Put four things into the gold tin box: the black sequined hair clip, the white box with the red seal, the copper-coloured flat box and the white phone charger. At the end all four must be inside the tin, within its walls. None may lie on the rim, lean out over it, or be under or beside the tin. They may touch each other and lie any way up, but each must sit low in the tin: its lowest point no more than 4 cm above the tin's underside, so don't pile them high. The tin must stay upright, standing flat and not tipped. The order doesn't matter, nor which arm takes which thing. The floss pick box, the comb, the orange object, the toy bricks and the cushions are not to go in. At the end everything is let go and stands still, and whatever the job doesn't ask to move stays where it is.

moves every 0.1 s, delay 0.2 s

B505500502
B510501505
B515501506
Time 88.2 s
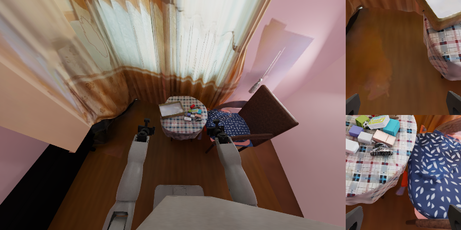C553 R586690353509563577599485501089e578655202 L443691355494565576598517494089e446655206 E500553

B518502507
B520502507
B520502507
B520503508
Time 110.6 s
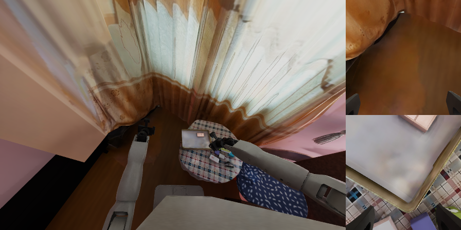C553 R587715326479593530585502553064e648610231 L443688360494565576598517493089e446652210 E500553

R515495474500488499500
R517499470499488499500
R515499468499487500500
R515499469499488499500
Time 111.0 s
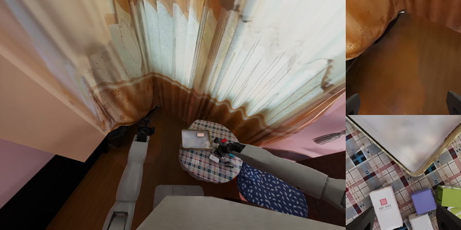C553 R593714315476593526574501567064e656601227 L443688360494565576598517493089e446652210 E500553

R513504475500489499500
R508508479500490500500
R504510482499492500500
R502509485499493500500
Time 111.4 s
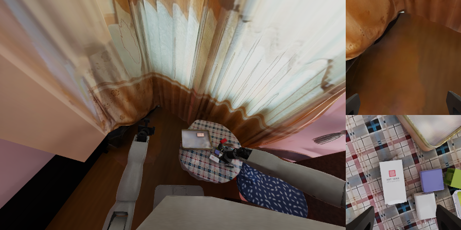C553 R598715304473594521562500579064e660594223 L443688360494565576598517493089e446652210 E500553

R503507488499494500500
R501508493
R500508499
R498508501
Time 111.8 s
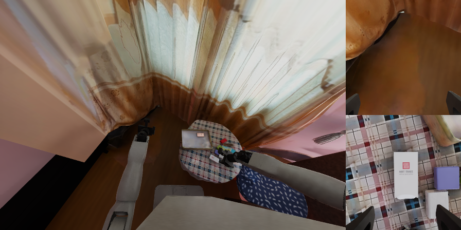C553 R598718299470594518554501584064e660594223 L443688360494565576598517493089e446652210 E500553

R494508500
R493508499
R494508499
R496505499
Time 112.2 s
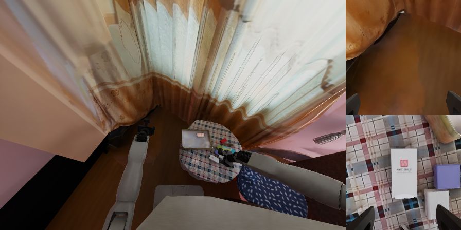C553 R599720300471594518554501584064e659595223 L443688360494565576598517493089e446652210 E500553

R497503499
R498501499
R498501499
R497501499
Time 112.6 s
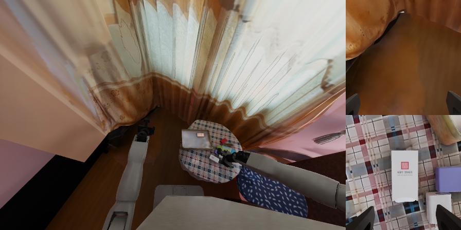C553 R598722300471594518554501584064e658597224 L443688360494565576598517493089e446652210 E500553

R497501498
R498501498
R498501498
R498501499
R498501499
R498501499
R498501498
R498501498
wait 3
R493513504
R488523507
R484526508
R486515505
R492511505
R496511505
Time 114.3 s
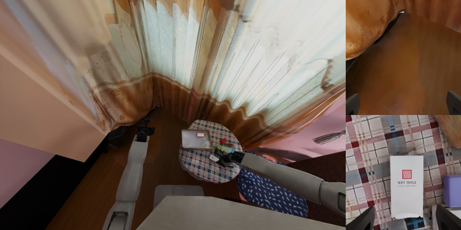C553 R594730301471594517554502584064e654603226 L443688360494565576598517493089e446652210 E500553

R499513505
R495510504
R493507504
R496506504
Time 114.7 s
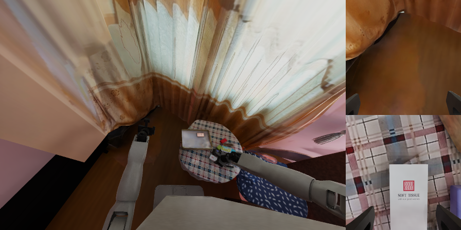C553 R593735302471594517554502584064e651607228 L443688360494565576598517493089e446652210 E500553

R498506504
R498506504
R497506503
R497503503
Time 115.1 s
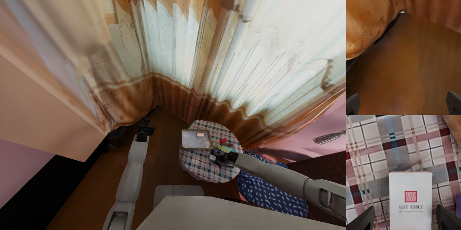C553 R591738303471594517554502584064e649610229 L443688360494565576598517493089e446652210 E500553

R498501502
R500499502
R501499502
R501499502
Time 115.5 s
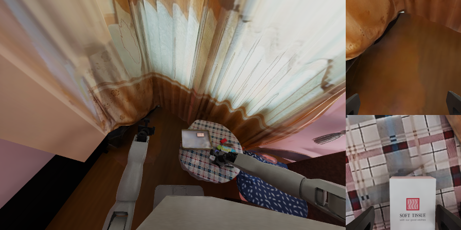C553 R590739303470594517554502584064e648611229 L443688360494565576598517493089e446652210 E500553

R501499502
R501499502
R501499502
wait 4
R500499500501499500460
R500499500501500500460
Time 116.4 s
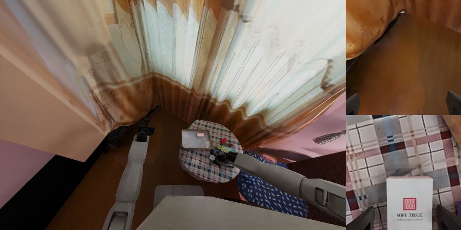C553 R591739303470594517554501584064e648611229 L443688360494565576598517493089e446652210 E500553

R500500500500500500460
R500500499500500499461
R500500500500500499461
R500500500500500500461
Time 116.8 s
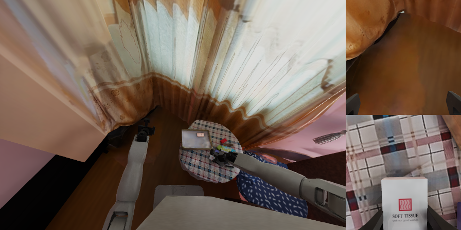C553 R590739304470594518553501585040e648611229 L443688360494565576598517493089e446652210 E500553

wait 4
R499485499
R499471500
R501454502500507499490
R503444507500514499490
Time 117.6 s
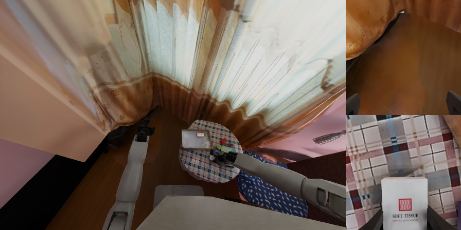C553 R590737302470594517552501585040e649609229 L443688360494565576598517493089e446652210 E500553

R491449517500516499490
R480462523499517499490
R469482524499514500490
R464495522499511502490
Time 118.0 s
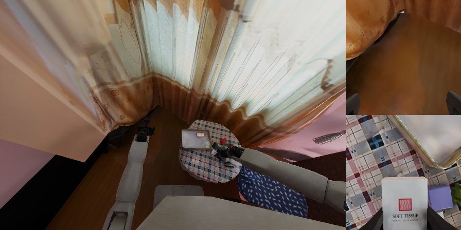C553 R590716310477594523569499573040e655602227 L443688360494565576598517493089e446652210 E500553

R466502521499511501490
R478503513499507501490
R481502515499507500490
R481502521499510500490
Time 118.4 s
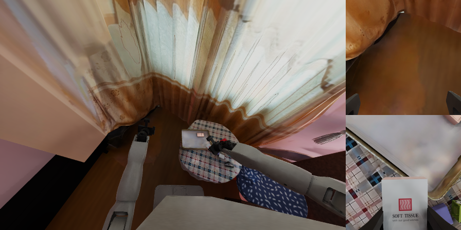C553 R578712320480594527580500560040e648610231 L443688360494565576598517493089e446652210 E500553

R475502528499511500490
R475502516499506502490
R475503515499507501490e482511517
R479503522499510500490e478512520
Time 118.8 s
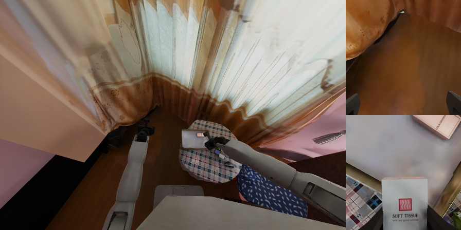C553 R572713329484595528587500549040e640618234 L443688360494565576598517493089e446652210 E500553

R477500534501512499490
R478496525501507501490
R478512513499507502490e480509516
R485526511498510500490e476510516
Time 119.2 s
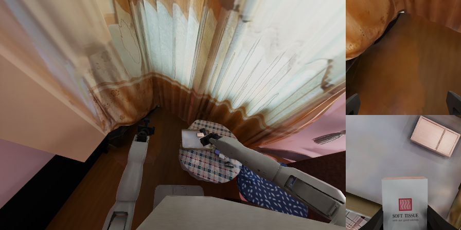C553 R565714338489595530593499537040e631624241 L443688360494565576598517493089e446652210 E500553

R491528517500512498490
R486515513500507501490
R488514504500503502490
R496518500e494500508
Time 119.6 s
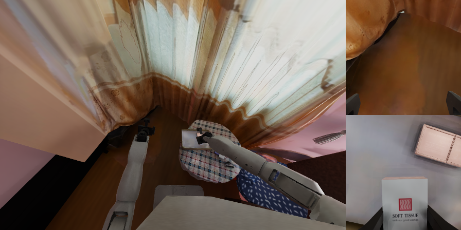C553 R560723342494595529597499525040e623628246 L443688360494565576598517493089e446652210 E500553

R503519500e497498509
R502513502
R501508506
R497506505
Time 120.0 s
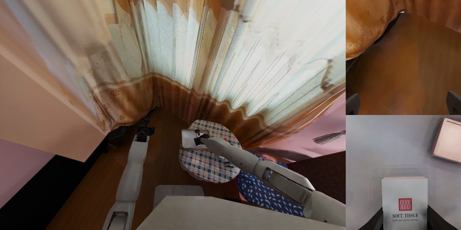C553 R558730342493596528597500524040e619629248 L443688360494565576598517493089e446652210 E500553

R496506502
R497507500500501501490
R499508500e498498506
R499508499e498497507
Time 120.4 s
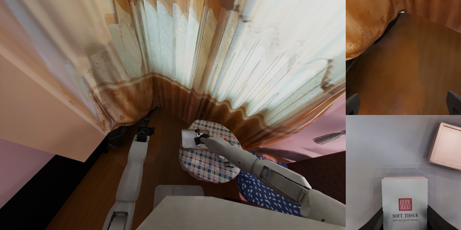C553 R558732344493595529597500523040e618630249 L443688360494565576598517493089e446652210 E500553

R500504501
R501499504500501500518
R499498504500501500518
R498499502500500500516
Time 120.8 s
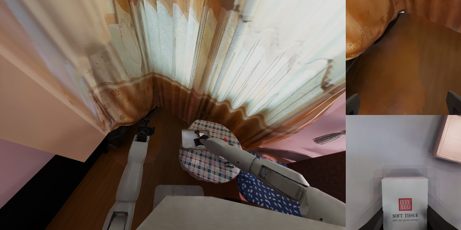C553 R558736342493595529597501522040e617630251 L443688360494565576598517493089e446652210 E500553

hold
hold
hold
hold
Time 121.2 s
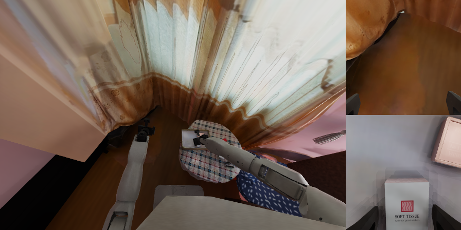C553 R558735343493595529598501522056e617629251 L443688360494565576598517493089e446652210 E500553

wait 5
R501484500
R500468500
R509455495501495501500
R522452489501490500500
R536468483501488499500
R542484482501488498500
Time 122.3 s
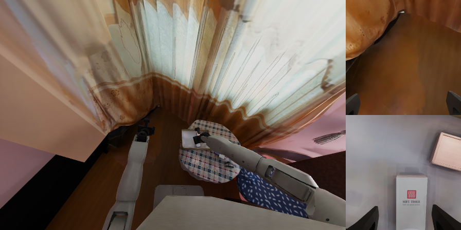C553 R556722343490595529596502526056e624625250 L443688360494565576598517493089e446652210 E500553

R542493479500489498500e538467492
R526496486500494499500e524476498
R524494491501494500500
R525492493502491501500
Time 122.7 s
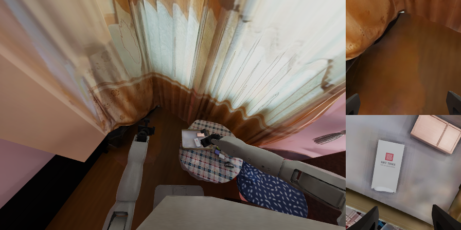C553 R571717334487596527591501542056e639614246 L443688360494565576598517493089e446652210 E500553

R531493485502489500500
R529498487501494498500
R529499486500494499500
R526499483500490501500
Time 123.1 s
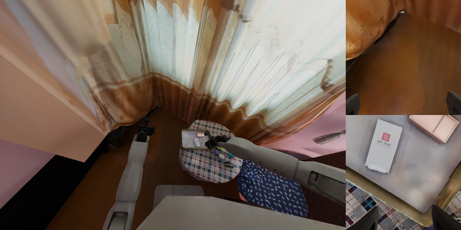C553 R579714330483595527585500553056e647606243 L443688360494565576598517493089e446652210 E500553

R531498480500488501500
R528497489501494499500
R528496491501495499500
R526497485501491500500
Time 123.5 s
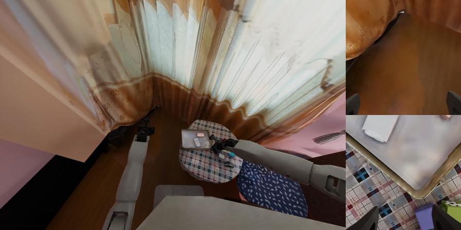C553 R588715322478595524577502564056e653600239 L443688360494565576598517493089e446652210 E500553

R531497480501489500500
R527498487500494499500
R527497488500494499500
R526497485501490501500
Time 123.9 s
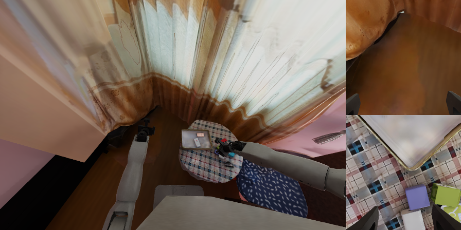C553 R598715316476594522569501573056e658593235 L443688360494565576598517493089e446652210 E500553

R531497482501489501500
R527499486500494499500
R523504489500494499500
R516507490500492500500
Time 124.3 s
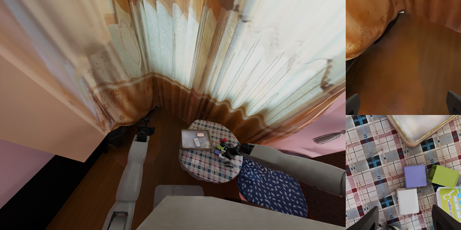C553 R607714310472594519559501581056e661588231 L443688360494565576598517493089e446652210 E500553

R516508491500493501500
R516508490500494500500
R514506491500495500500
R509503493
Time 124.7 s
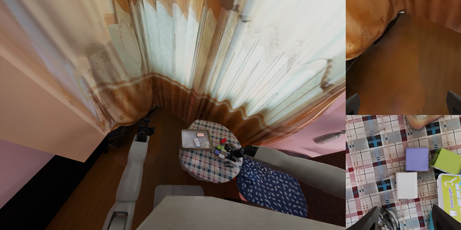C553 R613717306470594517550501586056e662587230 L443688360494565576598517493089e446652210 E500553

R504505497
R500507499
R499508499
R495508499
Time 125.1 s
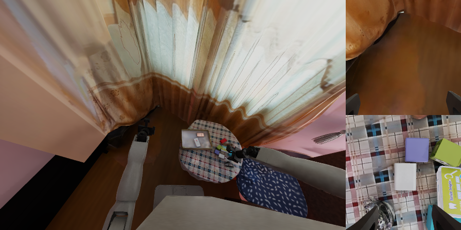C553 R616718306470594516548500588056e662586230 L443688360494565576598517493089e446652210 E500553

R495509498
R497509497
R498506497
R499503497
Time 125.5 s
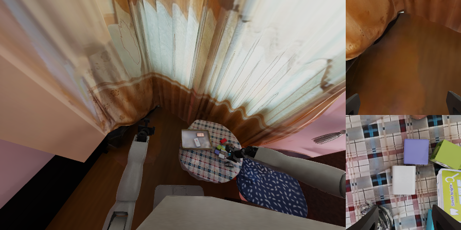C553 R615721306469594516548501588056e661588231 L443688360494565576598517493089e446652210 E500553

R500501498
R500501497
R501501498
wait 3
R494513502498500495500
R490523505496500492500
R482525508496500493500
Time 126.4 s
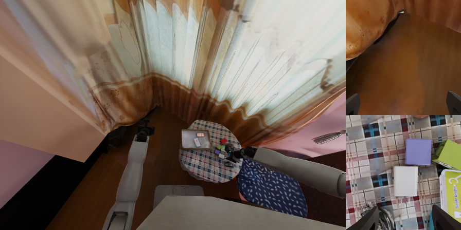C553 R615722306471594516548500588056e660590232 L443688360494565576598517493089e446652210 E500553

R483513507498500497500
R490509507499500498500
R499510506
R502512505e492512501
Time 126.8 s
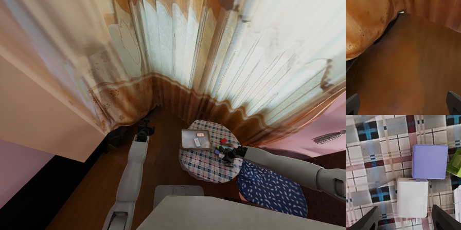C553 R610731307477597511547502588056e655597237 L443688360494565576598517493089e446652210 E500553

R497511503500500499500e493512500
R493511497
R495510495498500499500
R498509498
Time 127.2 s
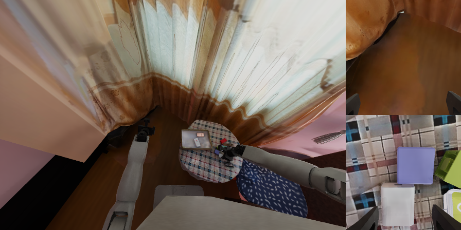C553 R611734310479597512548499588056e653600238 L443688360494565576598517493089e446652210 E500553

R499507502
R497507501500500499500
R497504500
R497501500
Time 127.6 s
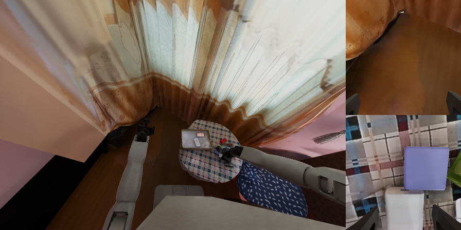C553 R610738309481598510548500588056e651602239 L443688360494565576598517493089e446652210 E500553

hold
hold
hold
hold
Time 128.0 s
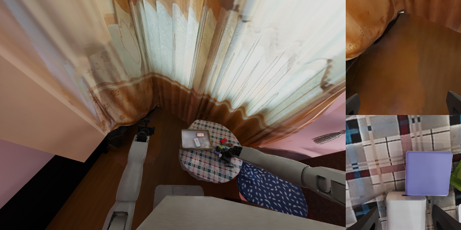C553 R609738309481598510548500588056e651603239 L443688360494565576598517493089e446652210 E500553

R501500500500500500460
R501500500500500500460
R500500500500500500460
R500500500500500500465
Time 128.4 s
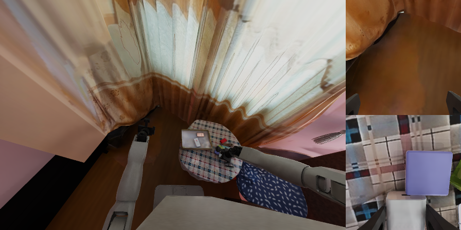C553 R609738309481598510548500588039e651603239 L443688360494565576598517493089e446652210 E500553

R500500500500500500465
R500500500500500500465
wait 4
R501498500
R502496499
R502483499
R503470500
R501454503500497500490
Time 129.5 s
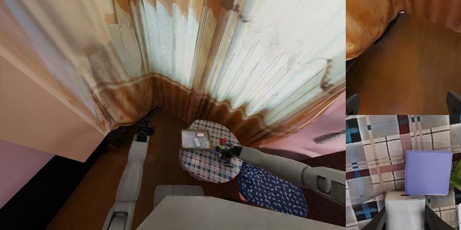C553 R609738309481598510548500588037e651602239 L443688360494565576598517493089e446652210 E500553

R500443509500493499490
R488447524501491499490
R476458535501490500490
R466477537501491501490
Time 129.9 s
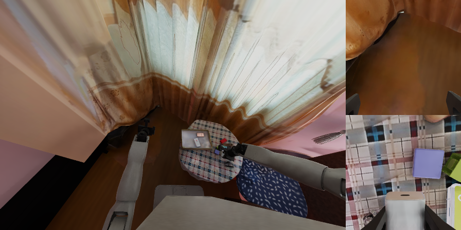C553 R608722308482598507542502591037e657594237 L443688360494565576598517493089e446652210 E500553

R464490534501492501490e483514523
R465497529500492501490e481517522
R480502514499495500490
R481501515500496500490
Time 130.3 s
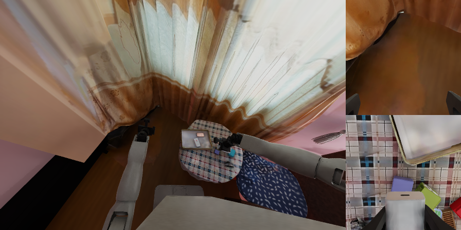C553 R598713322481598506530500595037e654594244 L443688360494565576598517493089e446652210 E500553

R480499521500495500490
R475497530500493500490
R476494524501495501490
R475496524501495501490
